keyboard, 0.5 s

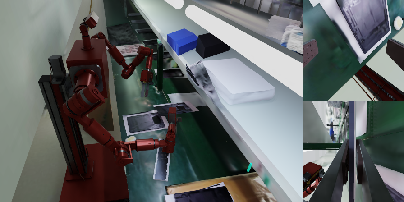R 147 848 1099, 16 21 96, 5 97 -22, 7. L -49 800 1239, -15 85 -51, -24 -53 -81, 94. Camera 925, 0 56 83, 100 0 0

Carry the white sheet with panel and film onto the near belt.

R> d111 f9 s35 k4 e8 x7
